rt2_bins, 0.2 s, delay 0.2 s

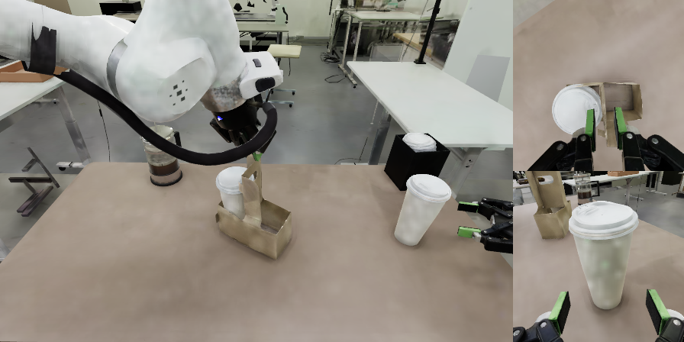R 406 -454 105, 47 85 -24, 88 -48 0, 82. L 442 18 253, 37 -22 -90, -51 -86 0, 25. Camera -64 5 569, 81 0 -58, 1 -100 1

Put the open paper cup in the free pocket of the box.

0 128 128 127 132 126 127 0 128 127 133 128 128 128 182
